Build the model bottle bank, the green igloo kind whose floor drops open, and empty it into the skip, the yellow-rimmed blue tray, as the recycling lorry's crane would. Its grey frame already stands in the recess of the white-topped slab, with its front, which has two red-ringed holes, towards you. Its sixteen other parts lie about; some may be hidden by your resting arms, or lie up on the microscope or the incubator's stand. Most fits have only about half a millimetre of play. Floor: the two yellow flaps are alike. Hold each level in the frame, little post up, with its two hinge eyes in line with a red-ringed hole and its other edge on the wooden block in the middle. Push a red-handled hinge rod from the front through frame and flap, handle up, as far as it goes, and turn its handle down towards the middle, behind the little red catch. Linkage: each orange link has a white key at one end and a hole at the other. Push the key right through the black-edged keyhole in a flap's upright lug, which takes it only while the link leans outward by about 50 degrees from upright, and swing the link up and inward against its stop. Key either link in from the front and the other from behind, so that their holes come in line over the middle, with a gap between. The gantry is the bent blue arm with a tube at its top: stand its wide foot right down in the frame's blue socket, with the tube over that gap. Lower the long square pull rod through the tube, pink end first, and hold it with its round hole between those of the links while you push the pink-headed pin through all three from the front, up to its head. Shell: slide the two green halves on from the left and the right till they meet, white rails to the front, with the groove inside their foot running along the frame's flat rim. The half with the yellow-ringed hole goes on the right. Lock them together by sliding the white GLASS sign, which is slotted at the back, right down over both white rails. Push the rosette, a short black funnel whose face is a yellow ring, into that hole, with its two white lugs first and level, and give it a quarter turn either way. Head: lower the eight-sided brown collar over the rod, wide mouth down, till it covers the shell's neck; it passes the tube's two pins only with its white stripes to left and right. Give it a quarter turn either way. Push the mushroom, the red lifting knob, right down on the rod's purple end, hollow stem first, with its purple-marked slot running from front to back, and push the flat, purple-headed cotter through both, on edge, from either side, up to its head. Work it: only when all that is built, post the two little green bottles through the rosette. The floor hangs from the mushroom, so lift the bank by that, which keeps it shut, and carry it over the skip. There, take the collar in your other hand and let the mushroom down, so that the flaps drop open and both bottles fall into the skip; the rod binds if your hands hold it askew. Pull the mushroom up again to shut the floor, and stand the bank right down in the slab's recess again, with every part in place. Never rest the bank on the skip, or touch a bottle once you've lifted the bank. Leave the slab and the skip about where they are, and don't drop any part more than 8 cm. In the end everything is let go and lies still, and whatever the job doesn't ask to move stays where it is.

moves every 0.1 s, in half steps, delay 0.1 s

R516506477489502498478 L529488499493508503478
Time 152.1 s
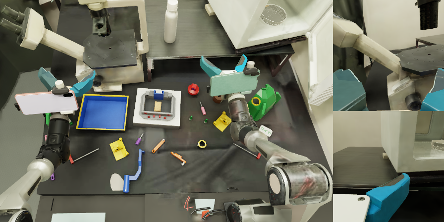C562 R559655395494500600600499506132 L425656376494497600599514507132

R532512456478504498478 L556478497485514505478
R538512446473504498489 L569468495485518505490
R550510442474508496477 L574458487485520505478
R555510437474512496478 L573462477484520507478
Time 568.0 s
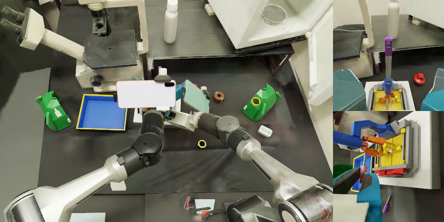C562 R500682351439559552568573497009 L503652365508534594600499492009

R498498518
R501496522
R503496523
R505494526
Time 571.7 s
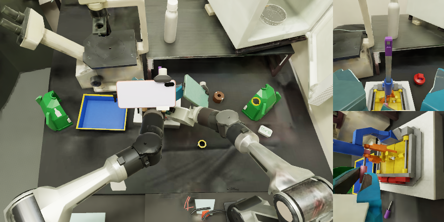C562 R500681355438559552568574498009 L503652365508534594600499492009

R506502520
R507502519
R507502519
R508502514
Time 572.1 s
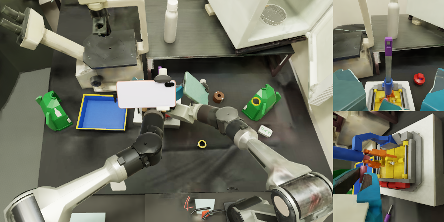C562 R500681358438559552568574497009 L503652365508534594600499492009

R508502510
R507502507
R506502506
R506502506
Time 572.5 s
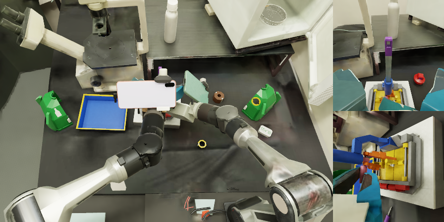C562 R500681359438559552568574498009 L503652365508534594600499492009

R507502504
R507502504
R505502503
R507502504
R507502504
R505502503
R506502506
R507502504
R504502498
R502502492
R501502487
R498504480
R497502470
R497502463
R497504458
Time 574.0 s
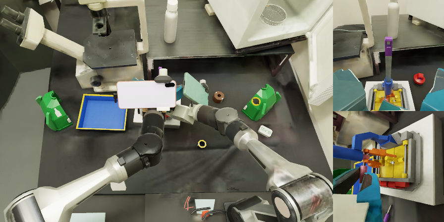C562 R500681356438559552568573498009 L503652365508534594600499492009

R498504457
R497502456
R497502456
R515502460
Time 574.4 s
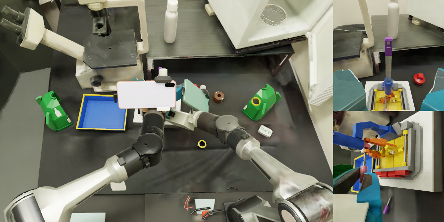C562 R500681351439559553569573498009 L503652365508534594600499492009

R531500465
R525498475
R521496473
R520496472
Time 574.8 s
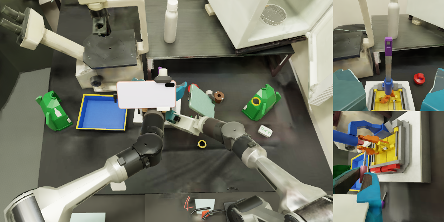C562 R505682348441560554569572496009 L503652365508534594600499492009

R521496470499494502500
R510496476499494502500
R507498476499494502500
R505498477
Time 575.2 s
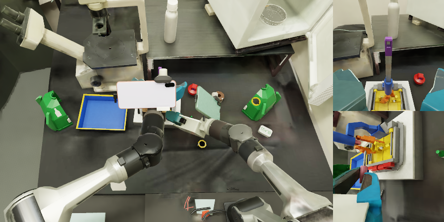C562 R509682346441559554569572496009 L503652365508534594600499492009

R507498476
R507498476
R507496476500494500500
R507498476500494500500
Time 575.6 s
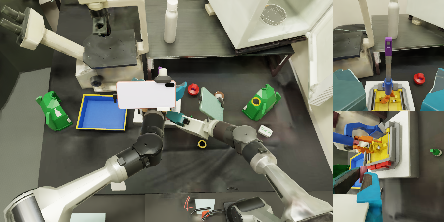C562 R512682345441559554568573495009 L503652365508534594600499492009

R501498479500494500500
R495498481
R492498483
R492498483
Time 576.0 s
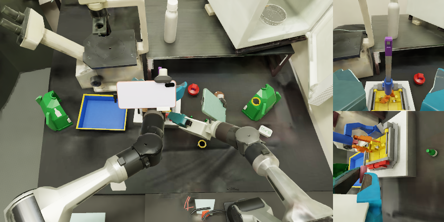C562 R514682344441560554569572496009 L503652365508534594600499492009

R492498483
R492498483
R491496485
R491496485
R491496485
R491496485
R492496486
R491496485
R491496485
R491496485
R491496485
R491496485
R491498488
R495500490
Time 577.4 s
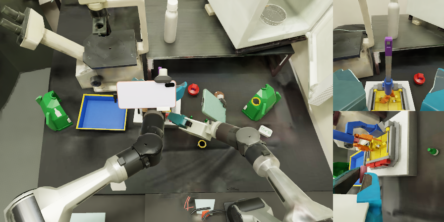C562 R513681343440559553569572497009 L503652365508534594600499492009

R497500493
R498500496
hold
hold
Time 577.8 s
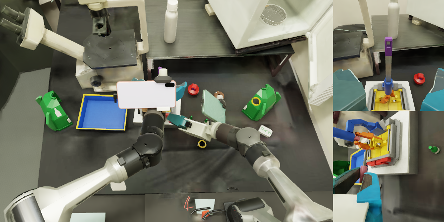C562 R513681343439559553569573497009 L503652365508534594600499492009

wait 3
R486500503
R474500508
R464498513
R463496522502506501500
R464496527502508501500
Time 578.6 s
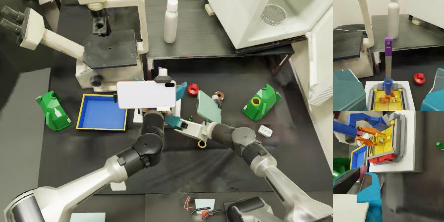C562 R508681342438560551569572499009 L503652365508534594600499492009

R469496528502508501500
R477496526502506501500
R485498524
R489498521
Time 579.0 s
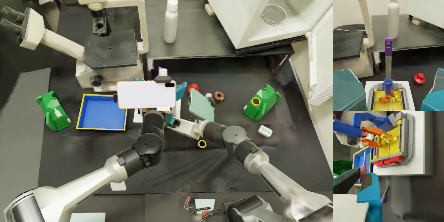C562 R504681344439559553568573498009 L503652365508534594600499492009

R489500521
R489498521
R493498524
R497500524
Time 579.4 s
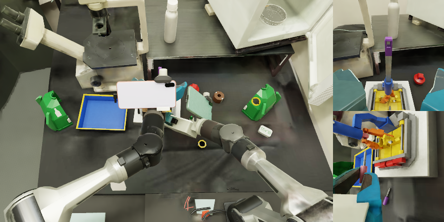C562 R502681346439559553568573497009 L503652365508534594600499492009

R500500523
R499500521
R500500519
R502498515
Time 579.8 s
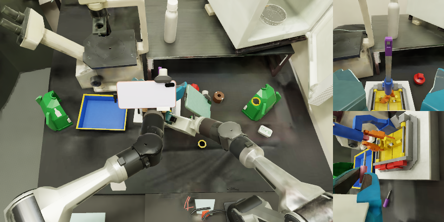C562 R501681347439559553568573497009 L503652365508534594600499492009

R503498514
R502498513
R502498513
R502500513
R502500513
R502500513
R502500513
R502500513
R503500511
R502498513
R503500511
R502498513
R503498514
R502498515
R502500515
R501500517
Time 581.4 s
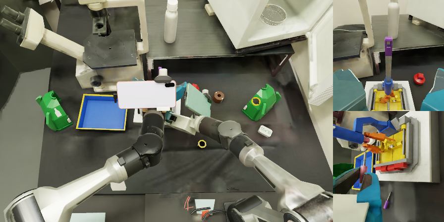C562 R501681348439559553568573497009 L503652365508534594600499492009

R501500517
R501500517
R501500514
R500500512
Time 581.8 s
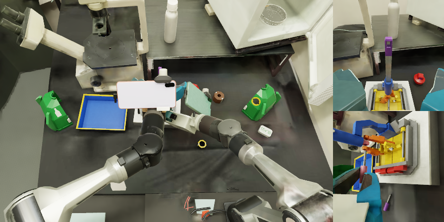C562 R501681349439559554568573497009 L503652365508534594600499492009

R499500509
R499500509
R500502507
R500500507
R500502507
R500500507
R500502507
R499502509
R500502507
R500500507
R500500507
R500500507
R500500512
R499502513504500498500
R499500516
R500500519
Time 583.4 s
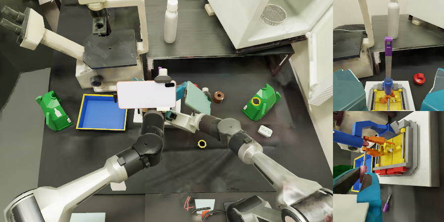C562 R501681350439559554568573497009 L503652365508534594600499492009

R502500520
R503500523
R501498522
R500498519
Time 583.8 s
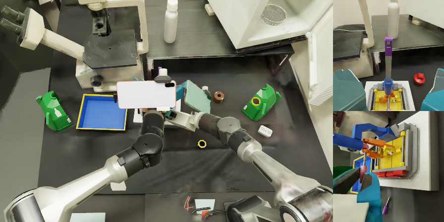C562 R501681352440559554569573498009 L503652365508534594600499492009

R500498519
R502500520
R502500520
R500500519
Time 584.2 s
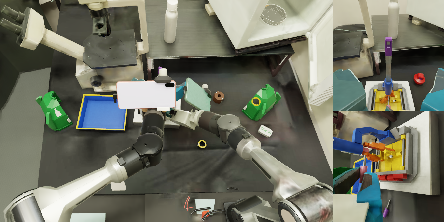C562 R501681353440558554568573498009 L503652365508534594600499492009

R502500515
R502502513
R502502513
R502502513
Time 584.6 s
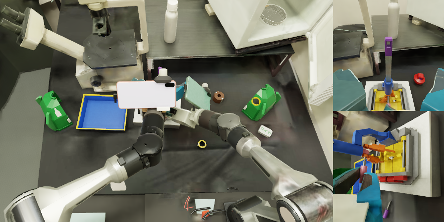C562 R501681354439558554568573498009 L503652365508534594600499492009

R503502511
R503502511
R502502513
R503502511
R503502511
R503502511
R502502513
R502502513
R501500510
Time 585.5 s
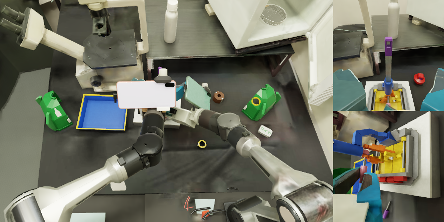C562 R501681354439558554568573498009 L503652365508534594600499492009

R502500508
R502502508
R502500508
R500500507
R500500507
R502500508
R502500508
R500500507
R502502508
R502500508
R501500510
R503500514
R504500517
R503500518
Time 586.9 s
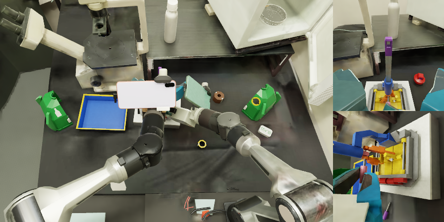C562 R501681355439558554568573498009 L503652365508534594600499492009

R503502518
R503502518
R504502517
R504502517
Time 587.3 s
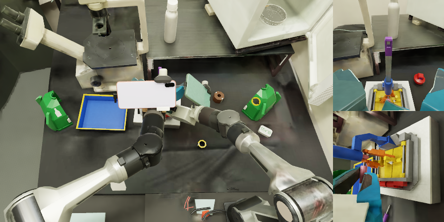C562 R501681357439558554568573498009 L503652365508534594600499492009

R502500515
R503502518
R502502515
R503502511
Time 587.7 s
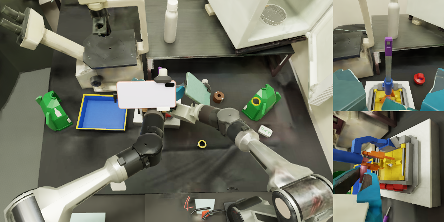C562 R502681358439558554568573498009 L503652365508534594600499492009

R502502508
R502502508
R502502508
R502502508
R502502508
R503502507
R503500507
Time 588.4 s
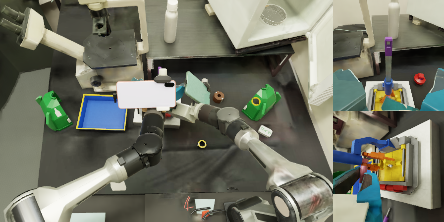C562 R501681359439558554568573498009 L503652365507534594600499492009

R504502505
R504500505
R504502505
R504500505
R504500505500502500514 L500500500500498500514
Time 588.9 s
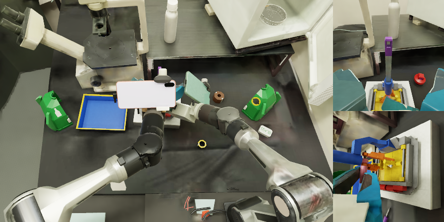C562 R501681359439558554569573499009 L503652365507534594600499492009

R504500505500502500513 L500500500500498500512
R504502505500502500508 L500500500501500498507
L496500502
L495502504
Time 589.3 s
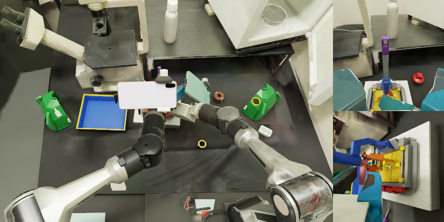C562 R502681359439559554569573498021 L504652364508534594600499492020

L495500504
L495500504
L493502503
L495502504
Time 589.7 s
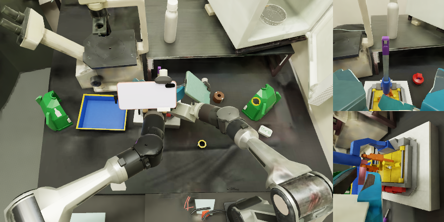C562 R502681359439559554569573498021 L504652364508533594600498492020

L495500504
L495500504
L495500504
L495500504
L495500504
L495500504
L495500504
L495500504
L496500502
L496502502
L496502502
L496502502
L496502502
L496502502
L496502502
R505494496 L497500493
R509490494 L497496486
R511488490 L496494483
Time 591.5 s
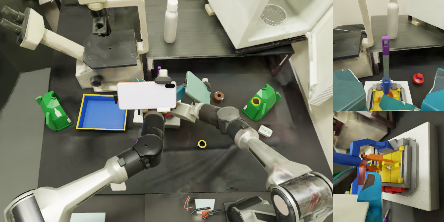C562 R502681360440558555569572498021 L503652364508533594600499492020

R510488487 L498492480
R508488484 L497494477
R506488483 L497496477
R507490481 L495496478
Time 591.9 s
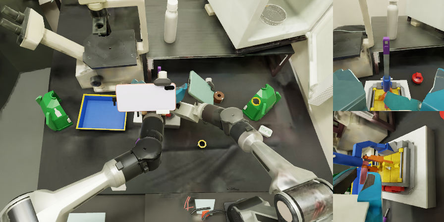C562 R505679359441558556569572498021 L503650362509533594600498492020

R505492484 L495498481
R501496487 L497500486
R499498490 L496502491
R496500491 L498504492
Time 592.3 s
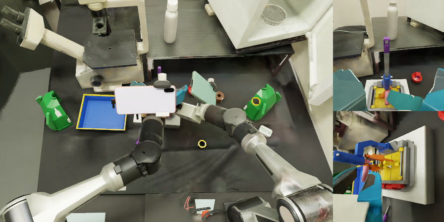C562 R506677358441558556569572498021 L503649360509532594600498492020

R495500492 L498504492
R495500492 L497504493
R495498492 L499502494
R495498492 L499502494
R495498492 L499502494
R495498492 L499502494
R495498492 L499502494
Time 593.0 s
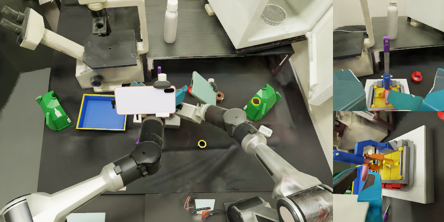C562 R506677357441558555569572498021 L503650360508532594600498492020

R496498495 L499500494
hold
hold
hold
